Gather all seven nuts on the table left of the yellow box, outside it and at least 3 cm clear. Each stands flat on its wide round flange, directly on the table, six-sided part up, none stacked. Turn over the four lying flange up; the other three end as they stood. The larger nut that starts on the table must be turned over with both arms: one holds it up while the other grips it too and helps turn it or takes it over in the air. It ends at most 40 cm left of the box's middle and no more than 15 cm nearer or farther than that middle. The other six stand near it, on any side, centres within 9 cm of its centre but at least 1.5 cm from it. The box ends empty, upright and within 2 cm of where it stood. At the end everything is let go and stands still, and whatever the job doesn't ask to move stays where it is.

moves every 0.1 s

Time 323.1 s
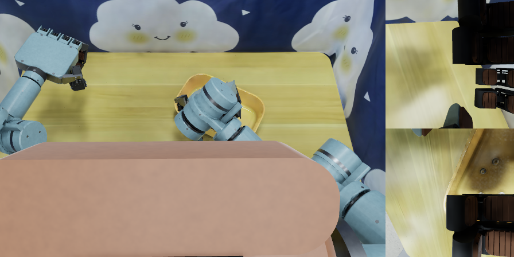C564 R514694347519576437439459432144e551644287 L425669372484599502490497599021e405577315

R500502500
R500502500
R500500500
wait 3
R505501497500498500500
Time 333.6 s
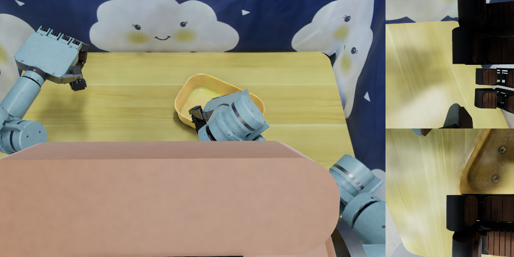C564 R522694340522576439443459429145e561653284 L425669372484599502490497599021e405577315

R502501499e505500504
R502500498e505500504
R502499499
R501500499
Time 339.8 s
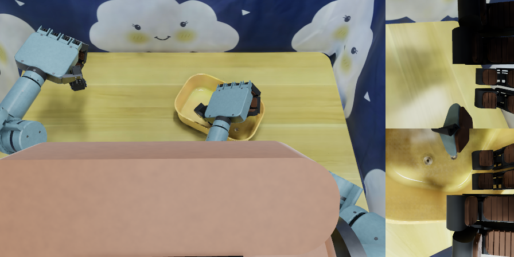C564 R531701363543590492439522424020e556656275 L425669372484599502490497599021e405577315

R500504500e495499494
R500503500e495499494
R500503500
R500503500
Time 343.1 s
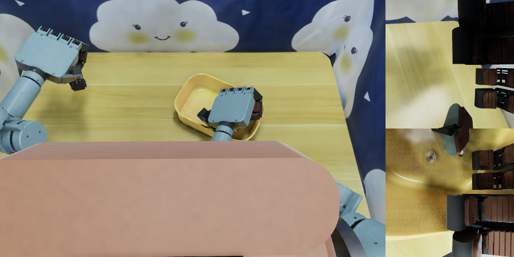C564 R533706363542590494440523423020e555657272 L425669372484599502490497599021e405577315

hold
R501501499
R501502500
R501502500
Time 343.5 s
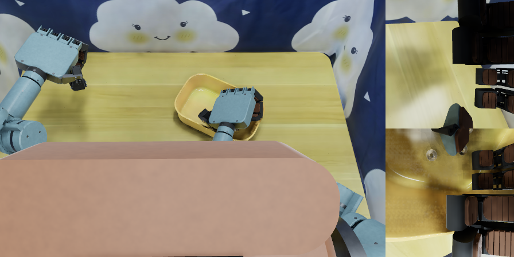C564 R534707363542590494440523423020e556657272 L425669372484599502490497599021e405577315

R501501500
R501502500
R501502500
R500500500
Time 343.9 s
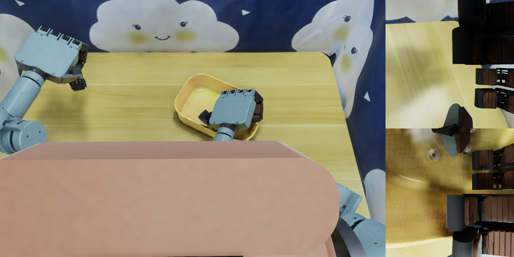C564 R534708362542590493440523423019e555657271 L425669372484599502490497599021e405577315

hold
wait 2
R501500500
R502499500
R502499499
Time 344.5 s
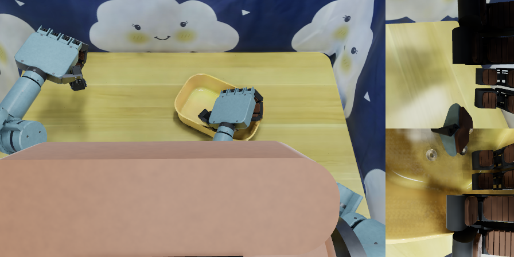C564 R534707363542590494440523423020e556657272 L425669372484599502490497599021e405577315

hold
hold
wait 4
R501500500
hold
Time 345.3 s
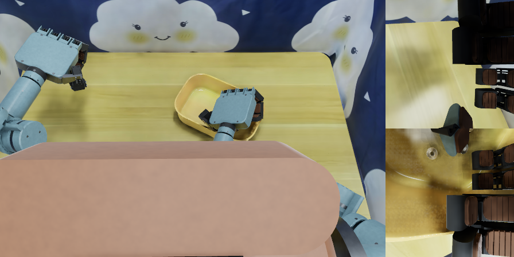C564 R534707362542590494440523423020e556657271 L425669372484599502490497599021e405577315

hold
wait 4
R500501500500500500496
R500502500
R500502500
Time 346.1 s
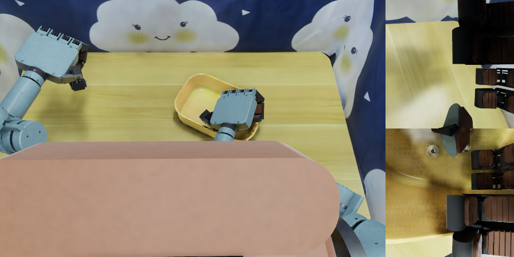C564 R535708362543590493440523423017e556657271 L425669372484599502490497599021e405577315

hold
R500502500
R500503500
hold
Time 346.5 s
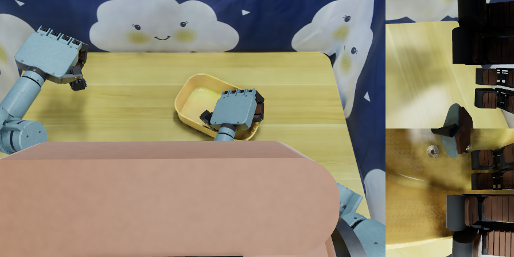C564 R535708363543590494440523423016e556657272 L425669372484599502490497599021e405577315

hold
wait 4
R500501500
R500502500
hold
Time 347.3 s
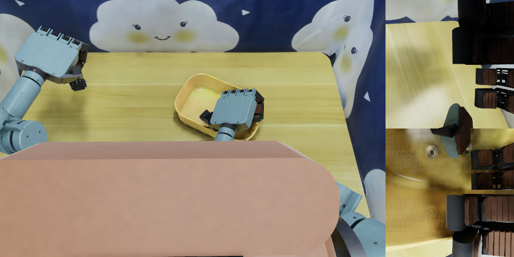C564 R535708363543590494440523423016e555657272 L425669372484599502490497599021e405577315

hold
hold
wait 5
R500501500500500500493
R500502500500500500493
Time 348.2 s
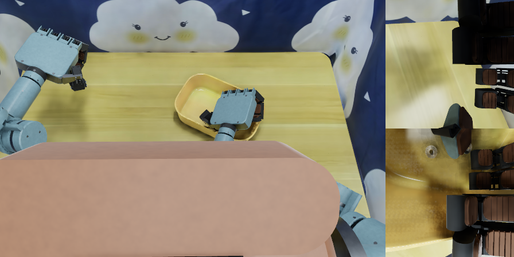C564 R535709363543590494440524423010e555656272 L425669372484599502490497599021e405577315

hold
hold
R500498499
R500495499
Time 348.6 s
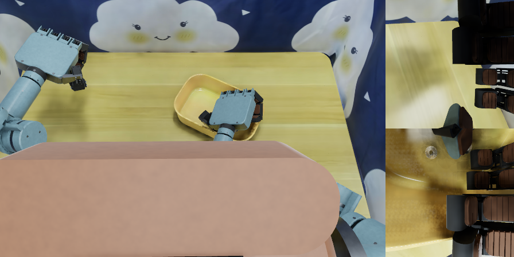C564 R534708362543590494440523423009e555657272 L425669372484599502490497599021e405577315

R500495500
R500496501
R500499500
hold
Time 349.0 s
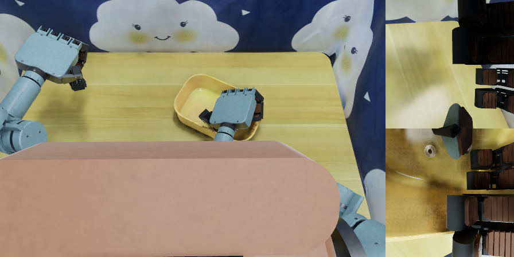C564 R535707363542590494440523423009e556657271 L425669372484599502490497599021e405577315

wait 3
R500502500
R500502500
hold
hold
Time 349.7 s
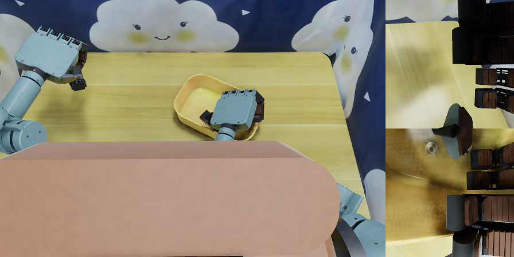C564 R535708362543590493440523423009e556657271 L425669372484599502490497599021e405577315

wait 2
R500499500500500500509
R500498500500500500509
hold
R500499500
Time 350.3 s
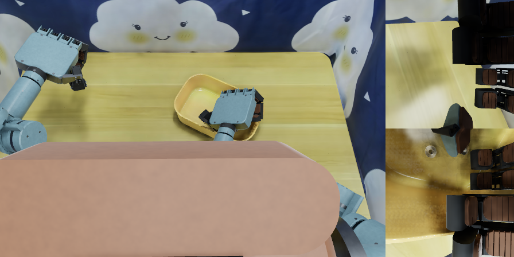C564 R534707362542590494440523423015e556657271 L425669372484599502490497599021e405577315

R500497500
R500496500
R500496500500500500506
R500495500500500500506
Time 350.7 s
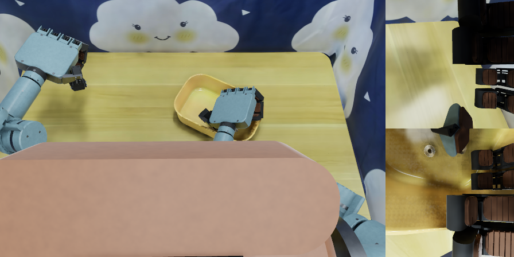C564 R534706362543590494440523423017e557658271 L425669372484599502490497599021e405577315

R501497500
R501499500
hold
hold
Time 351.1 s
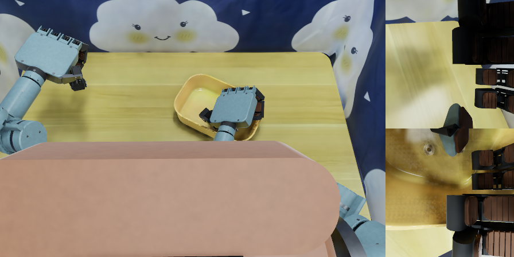C564 R535705362543590494440523423019e557658271 L425669372484599502490497599021e405577315

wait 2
R499500500
R499501499
R499501499
R499502499
R499502499
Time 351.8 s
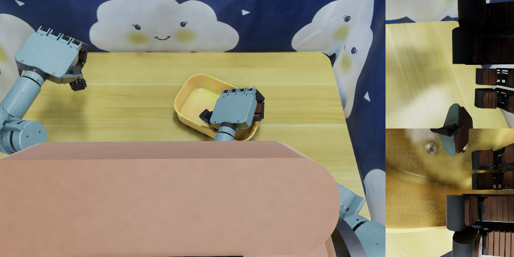C564 R535706362543590493440523423019e557658271 L425669372484599502490497599021e405577315

R500502499
R500502500
hold
R499501500
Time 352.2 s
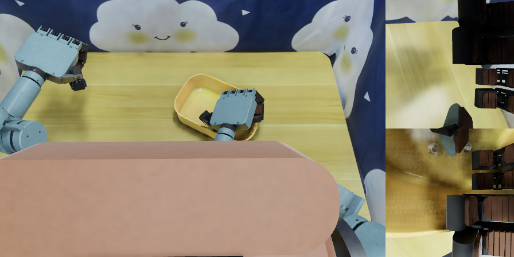C564 R535707361543590493440523423019e557658271 L425669372484599502490497599021e405577315

R500502500
R500502500
hold
R500501500
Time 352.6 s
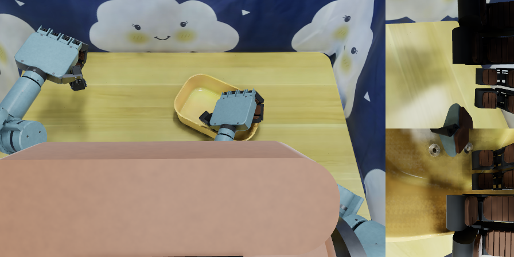C564 R535708362543590493440523423019e556658271 L425669372484599502490497599021e405577315

R500500500
hold
hold
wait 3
R500499500
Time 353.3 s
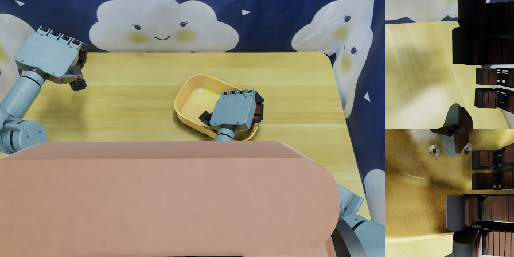C564 R535708362543590494440523423019e556658271 L425669372484599502490497599021e405577315

R499499501
R498500501
R499500501
hold
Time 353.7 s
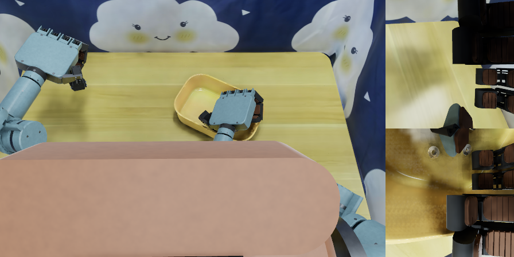C564 R534708362543590493440523423019e556657271 L425669372484599502490497599021e405577315

hold
hold
R500501500
hold
hold
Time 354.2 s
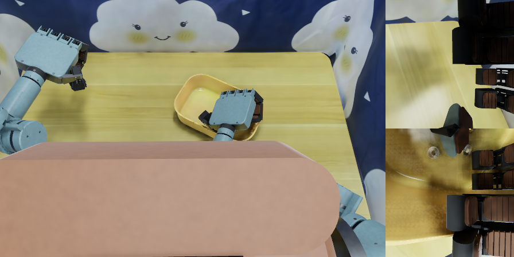C564 R534708362543590493440523423019e555657271 L425669372484599502490497599021e405577315

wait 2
R500501500500500500496
R500503500
R500503500
R500502500
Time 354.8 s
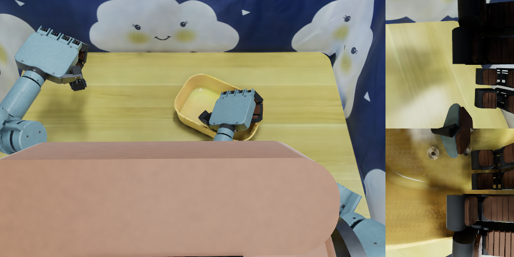C564 R534708362543590494440523423016e555656272 L425669372484599502490497599021e405577315

hold
hold
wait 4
R500501500
R500502500
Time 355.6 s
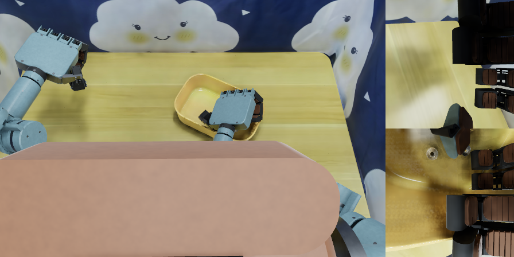C564 R534708363543590494440523423016e555656272 L425669372484599502490497599021e405577315

hold
hold
hold
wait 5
R500502500500500500493
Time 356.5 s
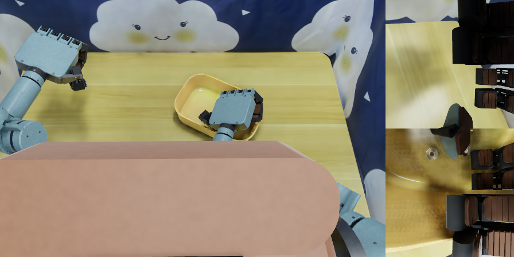C564 R534709363543590494440524423014e554656272 L425669372484599502490497599021e405577315

R500503500500500500493
hold
hold
R499497499
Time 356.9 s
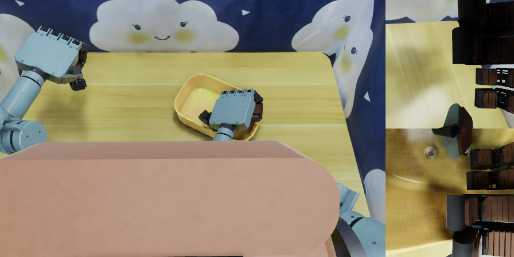C564 R534709363543590494440524423009e554656272 L425669372484599502490497599021e405577315

R500494499
R500496500
R500497500
R500498500
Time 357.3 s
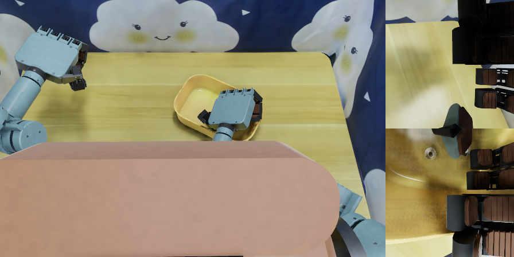C564 R534707362543590494440523423009e555657271 L425669372484599502490497599021e405577315

hold
hold
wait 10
R500499500 L504499499500500498500
R500498500 L507497499499500496500
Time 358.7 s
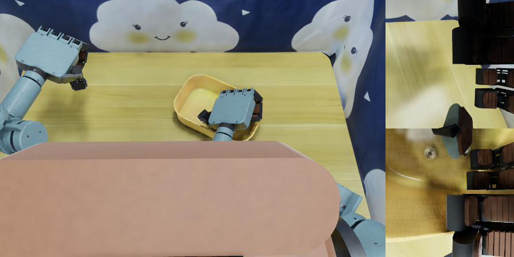C564 R534707362543590494440523423009e555657271 L426669372485599502490496599021e405577315

R500498500 L508496499499500496500
R500498500 L508496499500500496500
R500497500 L508496499500501496500
R500496500 L507496499499501497500
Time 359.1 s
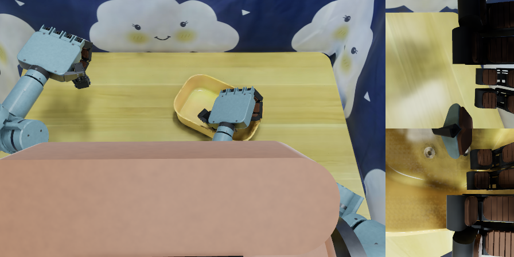C564 R534706362543590494440523423009e556657271 L430667372492600501491498600021e404576315

R500496500 L507496499499500497500
R500496500 L508496499500500496500
R500495500 L508496499500501496500
R500494500 L508496499499501496500
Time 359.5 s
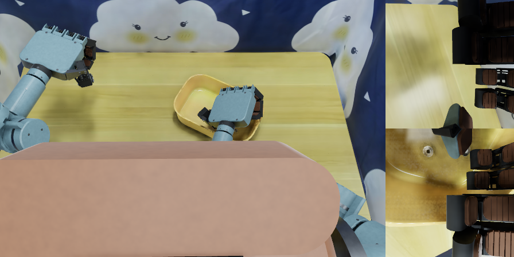C564 R534704362543590494440523423009e557658271 L433665371498600501491499600021e403576315

R500494500 L508496499499500496500
R500494500 L507496499500500496500
R500493500 L508497499500500496500
R500492500 L508497499500501497500
